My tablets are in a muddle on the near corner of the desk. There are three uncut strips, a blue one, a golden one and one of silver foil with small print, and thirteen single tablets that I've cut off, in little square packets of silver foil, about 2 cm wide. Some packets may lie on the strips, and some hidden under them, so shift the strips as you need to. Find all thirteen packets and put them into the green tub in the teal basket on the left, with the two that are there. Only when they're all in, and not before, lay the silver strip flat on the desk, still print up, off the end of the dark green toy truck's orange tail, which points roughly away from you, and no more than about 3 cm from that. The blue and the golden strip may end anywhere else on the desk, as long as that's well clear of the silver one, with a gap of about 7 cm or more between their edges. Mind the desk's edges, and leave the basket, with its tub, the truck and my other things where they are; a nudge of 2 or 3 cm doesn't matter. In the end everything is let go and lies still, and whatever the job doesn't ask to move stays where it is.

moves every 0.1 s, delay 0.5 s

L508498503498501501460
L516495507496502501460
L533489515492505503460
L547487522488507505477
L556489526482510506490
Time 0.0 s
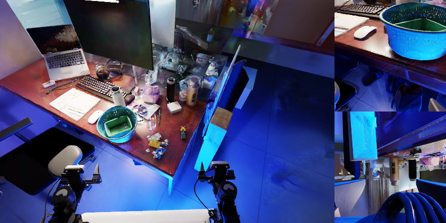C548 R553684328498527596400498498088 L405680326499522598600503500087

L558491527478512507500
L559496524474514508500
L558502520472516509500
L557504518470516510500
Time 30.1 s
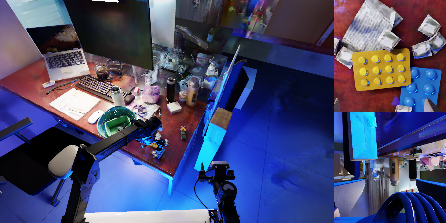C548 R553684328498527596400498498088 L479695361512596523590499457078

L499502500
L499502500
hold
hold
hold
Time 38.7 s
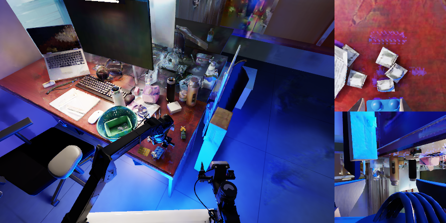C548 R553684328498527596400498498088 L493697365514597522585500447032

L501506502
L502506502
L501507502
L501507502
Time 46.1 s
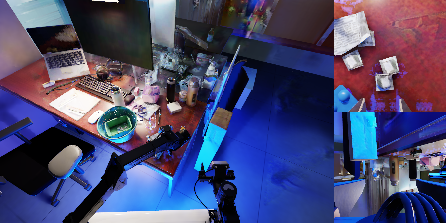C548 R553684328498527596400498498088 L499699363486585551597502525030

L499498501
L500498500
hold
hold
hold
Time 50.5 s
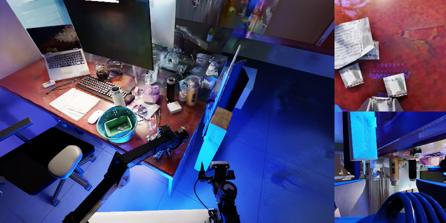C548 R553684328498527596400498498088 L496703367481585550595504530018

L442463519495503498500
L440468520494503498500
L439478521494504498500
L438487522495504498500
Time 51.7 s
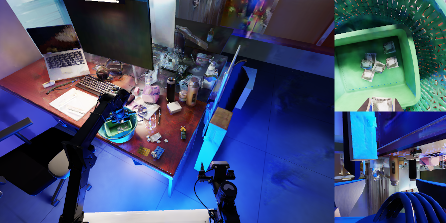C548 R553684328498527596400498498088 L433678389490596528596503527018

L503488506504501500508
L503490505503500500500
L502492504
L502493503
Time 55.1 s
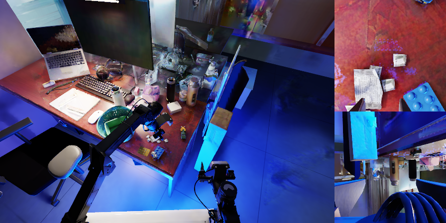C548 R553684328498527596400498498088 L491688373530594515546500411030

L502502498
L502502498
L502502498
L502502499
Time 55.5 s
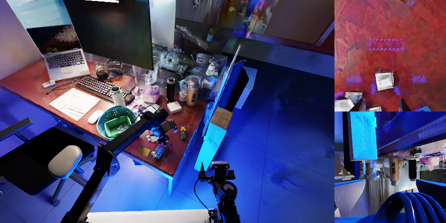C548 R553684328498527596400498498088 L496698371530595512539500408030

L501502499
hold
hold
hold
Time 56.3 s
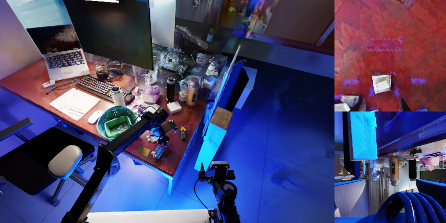C548 R553684328498527596400498498088 L496699371531595511538498407030

L502510503
L502510502
L502510502
L502506501
L502506501
L502507501
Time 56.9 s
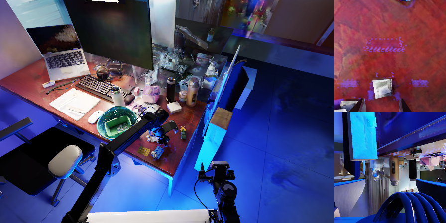C548 R553684328498527596400498498088 L497701371531594511538498407030

L502506501
L501506499
L499507497
L499507498
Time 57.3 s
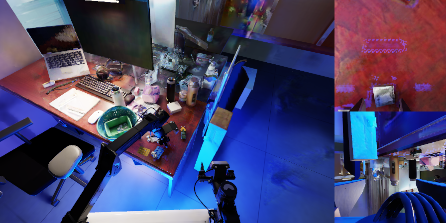C548 R553684328498527596400498498088 L498703372531594511538498407030

L499507498499500500482
L499507498499500501482
L499507495498500501490
L499507494498501502494
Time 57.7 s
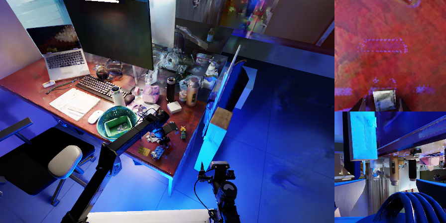C548 R553684328498527596400498498088 L498704372532594511538499407030

L499507494498501502494
L499506494498501502494
L499507494498500502504
L499506495
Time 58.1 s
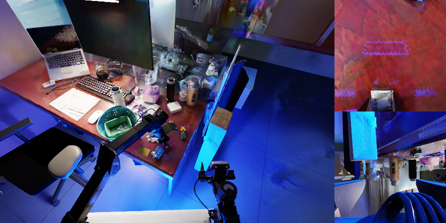C548 R553684328498527596400498498088 L498704373533594513538500408018

L499506495
L499506495
L499506494
L499506495
L499506495
L499506495
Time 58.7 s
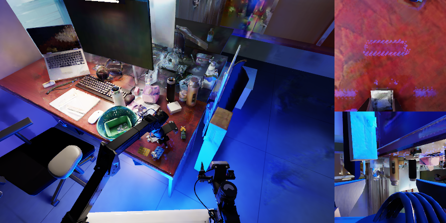C548 R553684328498527596400498498088 L498704373533594513538500408018

L497496496499501501500
L495487497499501500500
L482467502501497499500
L469448511504493497500
L459436523507487495500
L452439527507483495500
L447450524504480497500
L444454524503479498500
L440458526503477499500
L437461526502476499500
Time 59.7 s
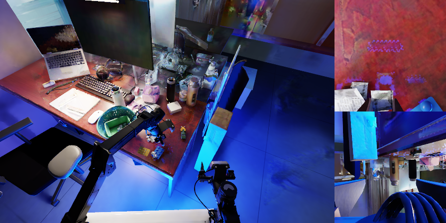C548 R553684328498527596400498498088 L490694373532594514542499409018

L435473526501476500500
L433486526499477501500
L440513523497480502500
L448531519496482502500
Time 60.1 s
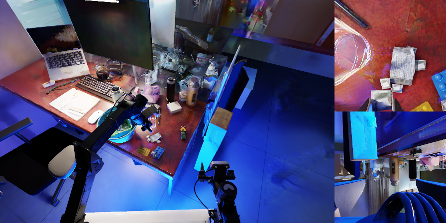C548 R553684328498527596400498498088 L474679380531592523559500419018

L466543516498486502500
L479546515500488501500
L489537512501493501500
L494525512503496500500
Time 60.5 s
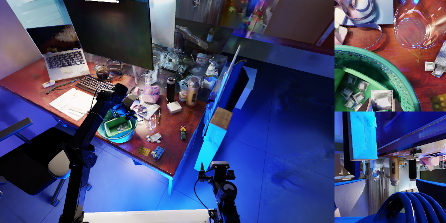C548 R553684328498527596400498498088 L446671391521593530582500443018

L495508510504498500514
L496496508504498500513
L496490508504498500508
L496490507504498500500
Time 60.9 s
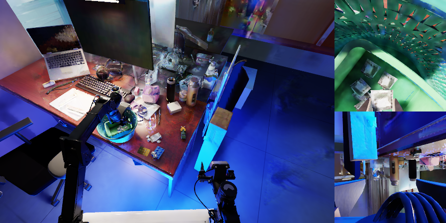C548 R553684328498527596400498498088 L435691393514596523590498456018

L496491506503499500500
L496492506503499500500
L496492506503499500500
L496494505503498500500
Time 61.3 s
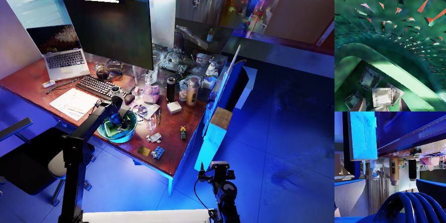C548 R553684328498527596400498498088 L434697394513596524591498458030

L497495505
L498495503
L499495502
L499496502
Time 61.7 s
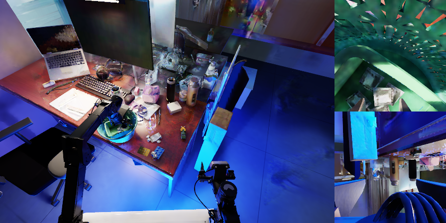C548 R553684328498527596400498498088 L434696394514596524591498458030

L500498501
hold
hold
hold
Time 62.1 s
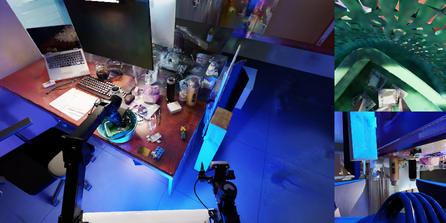C548 R553684328498527596400498498088 L433695395513596526591499459030

hold
hold
hold
hold
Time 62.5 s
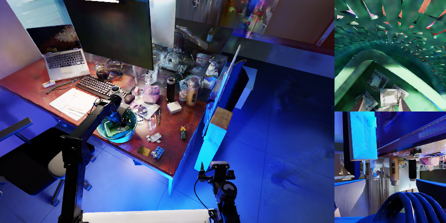C548 R553684328498527596400498498088 L433694395513595527591499459030

L501489499
L501478499
L508458491499496500506
L515447482497492501506
L531456466495487501500
L540471453493483501500
L547489447493478500500
L548497447495475500500
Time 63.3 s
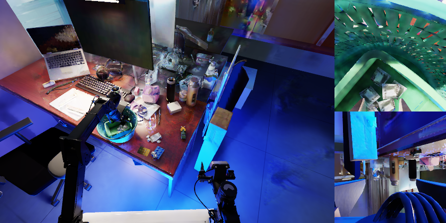C548 R553684328498527596400498498088 L433687396513595529592499460032

L548510451496473500500
L548520453497473500500
L546528455497474500500
L544532457498475500500
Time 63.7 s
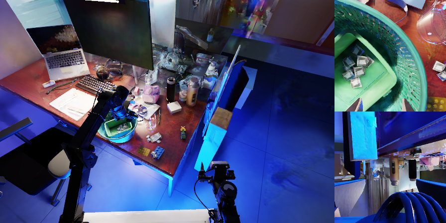C548 R553684328498527596400498498088 L446671384507596527597499475036

L539540461499479500500
L535546465499483501500
L522540480500490501500
L511533491501495501500
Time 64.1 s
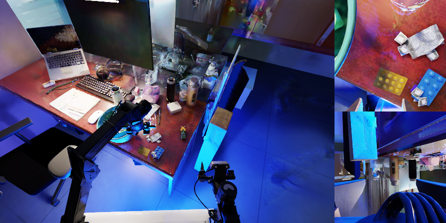C548 R553684328498527596400498498088 L466675363499598522600500505036

L502519500
L500509502
L499504501
L498504499
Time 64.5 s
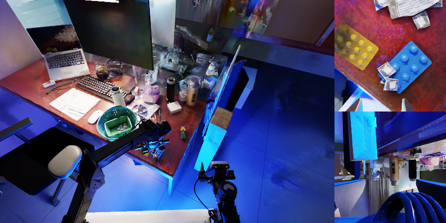C548 R553684328498527596400498498088 L481689348494598519596501526036

L498504499
L498504499
L498503499
L498502499
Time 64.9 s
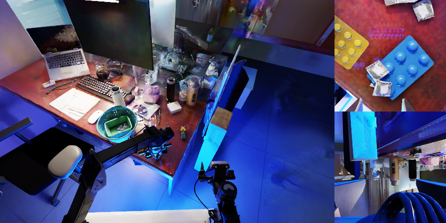C548 R553684328498527596400498498088 L483695347494598520595500530036

hold
hold
hold
hold
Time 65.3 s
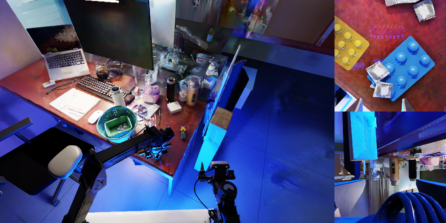C548 R553684328498527596400498498088 L483696347493598520595501530036

hold
L501503499499507504500
L502505499499514508500
L502506498498519510500
L502505498498520510500
L500505500499513506500
L499506501500506503500
L499506503
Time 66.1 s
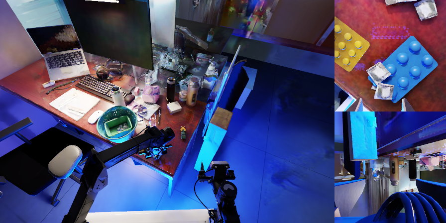C548 R553684328498527596400498498088 L483697347490598519597505525036

L499507503
L499505503
L498504502
L497505500
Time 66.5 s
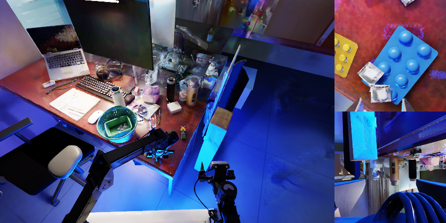C548 R553684328498527596400498498088 L484699346484597519599515507036

L498502500
L499501501500500500476
L499501501499500500476
L498501500499500500487
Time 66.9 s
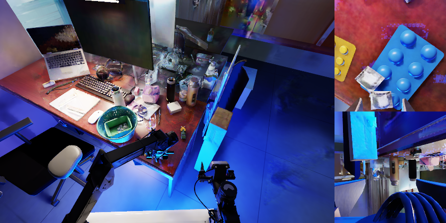C548 R553684328498527596400498498088 L483702346483597520599516505036

L499501500499500500494
L499501500499500500494
L499501500499500500494
L499501500500500500504
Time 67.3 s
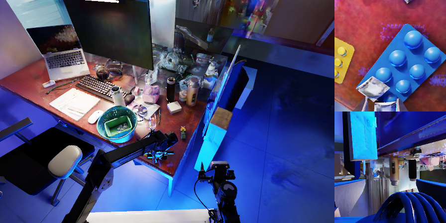C548 R553684328498527596400498498088 L483702346484597520599515505022

hold
hold
hold
L496490503
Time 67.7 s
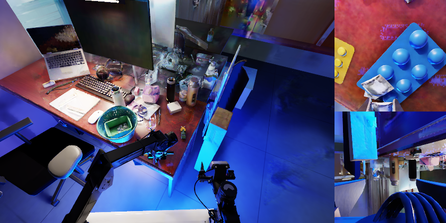C548 R553684328498527596400498498088 L483702346484597520599515505019

L493479505
L482458514501499499500
L476441520502499498500
L465437528503497496500
L458444531503497496500
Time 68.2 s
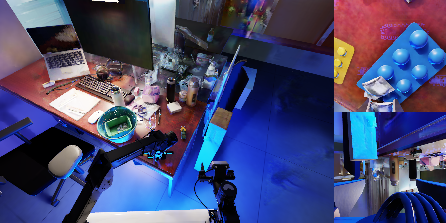C548 R553684328498527596400498498088 L483702346484597520599515505019

L452456535503496496500
L450462537504497496500
L448474540505497496500
L447482542505497495500
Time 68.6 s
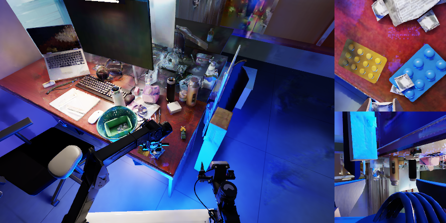C548 R553684328498527596400498498088 L477691351484597520599515507019

L449500543505497495500
L451515543505497495500
L464538535504499495500
L475550529505500496500
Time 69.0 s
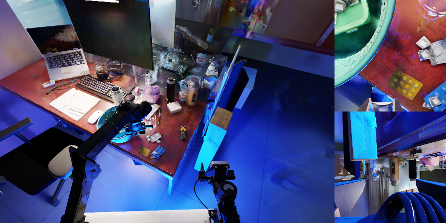C548 R553684328498527596400498498088 L458674365487597522598510515019

L492544519505501496500
L502529514506501497500
L506509509505501498514
L506494507505501498513
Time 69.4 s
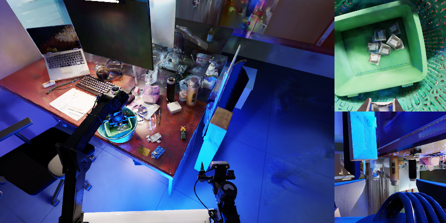C548 R553684328498527596400498498088 L435674380489596525597505522019

L505490506504501498508
L505491504503501498500
L505491504503501498500
L505491504503501499500
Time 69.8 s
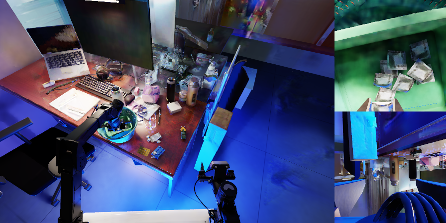C548 R553684328498527596400498498088 L427694386491596525597503524021

L505491504503501499500
L505492503503501499500
L504494502
L502496502
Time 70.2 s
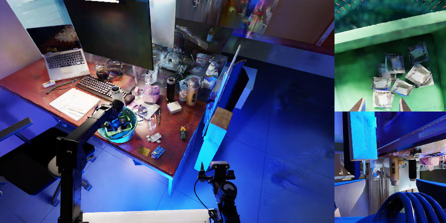C548 R553684328498527596400498498088 L427695386491596526597502523031

hold
hold
hold
L501489500
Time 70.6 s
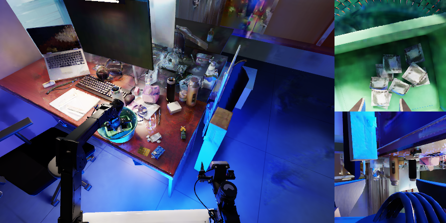C548 R553684328498527596400498498088 L427694387492596528597502523031

L502478499
L512460491499508500500
L522449481497517501500
L538455469496529502500
L546469461495535502500
L551488460494539503500
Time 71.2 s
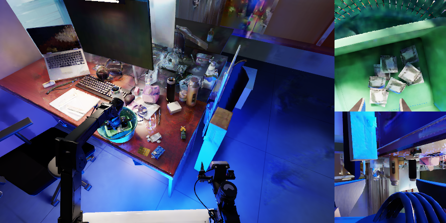C548 R553684328498527596400498498088 L428690388493595530597500522031

L550497462495540503500
L548507463496540502500
L547514463496540502500
L548524466497539501500
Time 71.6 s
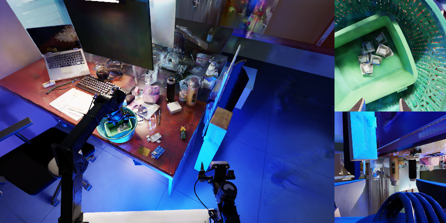C548 R553684328498527596400498498088 L439672382500595530600501497031

L549531466497539501500
L544543471497533501500
L538553475498528501500
L522549486498515500500
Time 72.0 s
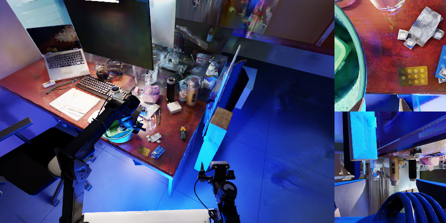C548 R553684328498527596400498498088 L459671367511597521586502448031

L511536496500506499500
L504518502
L502509501
L500504500
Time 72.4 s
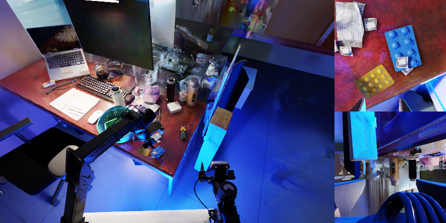C548 R553684328498527596400498498088 L477684354517598510553500415031

L499504499
L499504499
L500503499
L500503500
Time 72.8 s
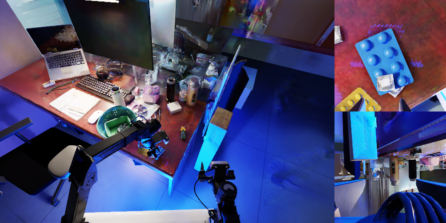C548 R553684328498527596400498498088 L481695351519598509545499411031

L500503500
hold
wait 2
L501503500
L501507499
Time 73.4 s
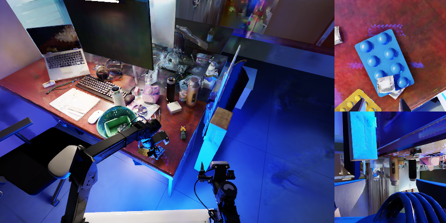C548 R553684328498527596400498498088 L481696351518598508545499411031

L501510500
L502511500
L503509500
L503508500
L502508500
L502509500
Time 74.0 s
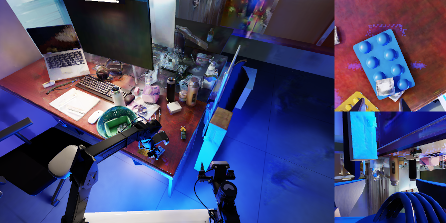C548 R553684328498527596400498498088 L481697351518598508545499411031

L501509499
L499508497
L499505497500501500481
L499505498499501501481
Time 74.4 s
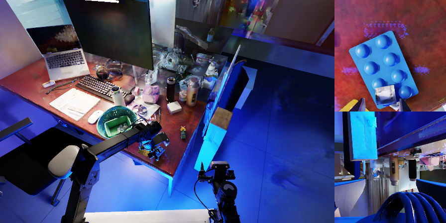C548 R553684328498527596400498498088 L481701352518598508545499411031

L498505499499500502490
L497505499500500502494
L497505499500500502494
L498505499500500502494
